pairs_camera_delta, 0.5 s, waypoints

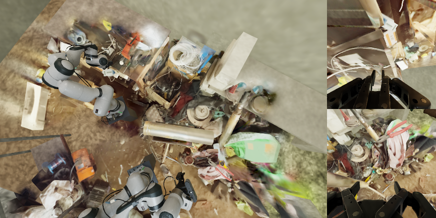R 164 499 941, 44 -6 90, 40 90 -14, 89. L -665 -562 1414, -42 -44 79, -79 61 -8, 20. Camera 1394, 0 -14 -99

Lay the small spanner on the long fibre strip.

L: position x=-133 y=-65 z=+21 rotation rx=+1.1 ry=-2.6 rz=-5.9 grip=-20
